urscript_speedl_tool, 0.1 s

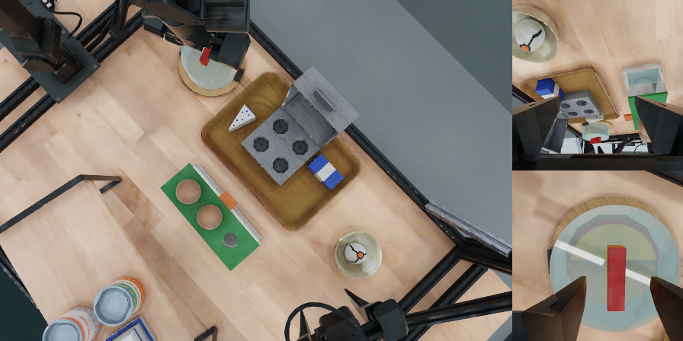R -102 635 292, 7 99 15, 92 -1 -40, 44. L 118 569 -192, -21 87 45, -90 0 -43, 79. Camera 732, 0 100 7, 100 0 0

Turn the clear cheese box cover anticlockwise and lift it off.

speedl(in_tool([-0.007, -0.001, 0.049, 0.00, 0.00, 0.00]), a=5) # right
rq_move(115) # right
speedl(in_tool([0.000, 0.000, 0.000, 0.00, 0.00, 0.00]), a=5) # left
rq_move(1) # left
